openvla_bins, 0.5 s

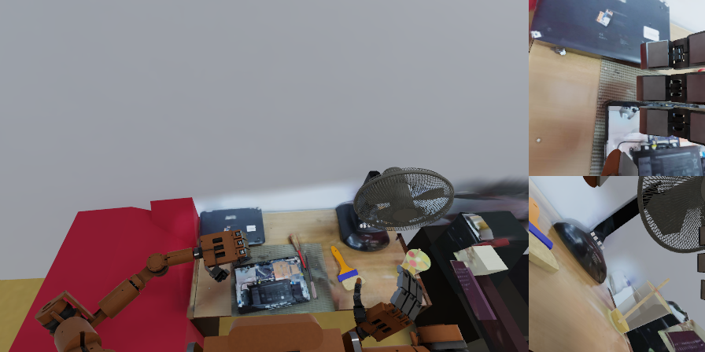R 439 433 1082, -5 -45 89, -100 1 -5, 114, tips -129 -30 147, -226 -162 111, -204 -195 108, -177 -221 95. L -144 378 1113, -24 64 73, 43 -60 67, 37, tips -135 63 125, -131 104 124, -107 130 124, -84 155 114. Camera 1226, -1 -67 -74

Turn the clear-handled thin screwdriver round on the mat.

128 128 128 128 128 128 255 128 128 128 128 128 128 128 128 128 128 128 128 114 127 123 128 128 128 77 128 128 128 128 128 128 128 128 128 128 128 128
